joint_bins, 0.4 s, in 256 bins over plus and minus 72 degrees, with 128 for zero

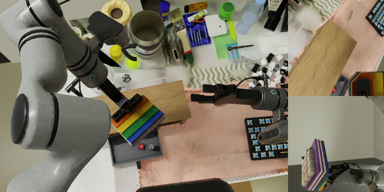R joints 22 99 -93 -32 141 108 -207, 307 -125 291, 14 96 24, 1 -24 97, 63. L joints 57 89 80 57 123 -91 -295, 311 56 258, -29 -36 -89, -72 -53 45, 19. Camera 126 36 989, 27 -4 -96, -14 -99 0

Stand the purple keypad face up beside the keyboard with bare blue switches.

128 128 128 127 128 128 128 255 141 107 117 163 114 132 128 0
